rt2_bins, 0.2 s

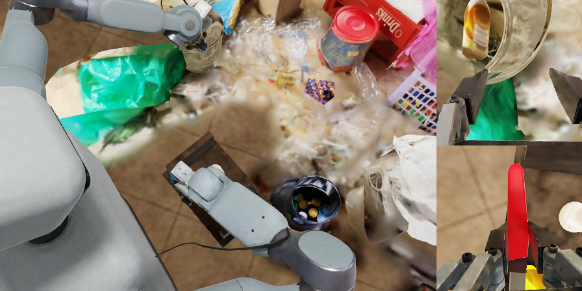R 231 56 184, -9 26 -96, 94 33 0, 20. L 516 468 245, 26 31 -91, 35 -91 -21, 62. Camera 170 -207 1371, 18 27 -95, 84 -54 0

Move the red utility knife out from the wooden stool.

0 139 88 129 129 128 128 247 109 90 124 122 128 128 82
